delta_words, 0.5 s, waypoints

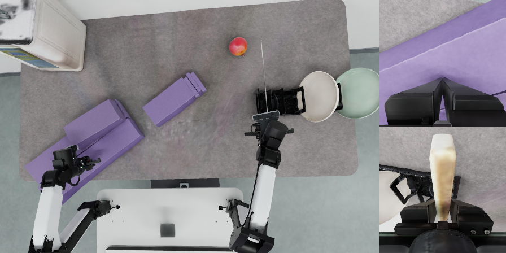R 213 948 74, 19 83 53, -97 26 -5, 19. L -540 987 -82, -4 98 17, -97 1 -24, 0. Camera 1059, -10 99 7, 99 10 0

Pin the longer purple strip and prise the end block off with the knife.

R down 43 tipaway 0 close 19 L left 1 down 3 tipaway 0
